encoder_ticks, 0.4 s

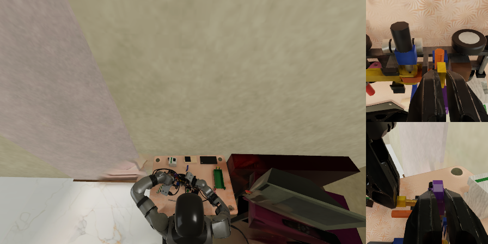R joints -34 -21 37 11 27 0 29, 306 65 120, 37 92 -13, 93 -37 3, 8. L joints -102 66 -104 -14 46 -40 -34, 271 108 97, 25 -14 -96, 42 91 -2, 6. Camera -55 50 1145, 64 0 -77, 2 -100 2
1658,1814,2474,2173,2352,2043,2377,8,886,2801,868,1889,2567,1593,1657,6

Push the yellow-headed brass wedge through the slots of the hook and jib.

1658,1813,2474,2174,2352,2043,2377,0,882,2780,869,1928,2564,1576,1671,0
